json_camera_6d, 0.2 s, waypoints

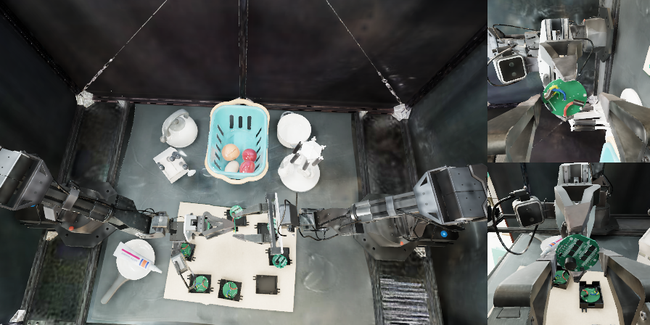R -17 160 738, -100 6 -3, -7 -94 34, 41. L -34 161 740, 100 4 3, -5 34 94, 57. Camera 959, 1 -34 -94
{"right": {"position": [-0.017, 0.160, 0.738], "rotation": [0.008, -0.344, -0.939, -0.068, -0.937, 0.343], "gripper": 0.041}, "left": {"position": [-0.034, 0.161, 0.740], "rotation": [-0.023, 0.941, -0.339, -0.045, 0.337, 0.940], "gripper": 0.057}}

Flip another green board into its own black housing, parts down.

{"right": {"position": [-0.017, 0.159, 0.738], "rotation": [0.008, -0.344, -0.939, -0.068, -0.937, 0.343], "gripper": 0.030}, "left": {"position": [-0.030, 0.158, 0.736], "rotation": [-0.016, 0.939, -0.343, -0.034, 0.342, 0.939], "gripper": 0.058}}
